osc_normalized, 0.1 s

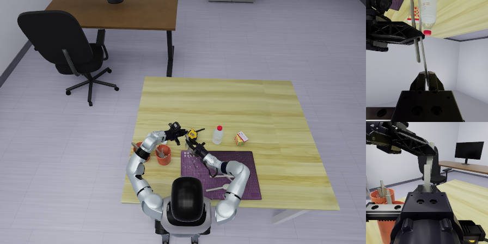R 371 29 218, 62 78 7, 78 -63 2, 9. L 387 41 278, 49 -80 -35, 84 54 -6, 3. Camera -184 20 1184, 57 4 -82, 9 -100 1

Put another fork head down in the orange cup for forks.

[0.000, 0.003, 0.005, 0.003, -0.001, 0.005, 1.00, 0.000, -0.001, -0.002, 0.000, 0.000, 0.000, 1.00]
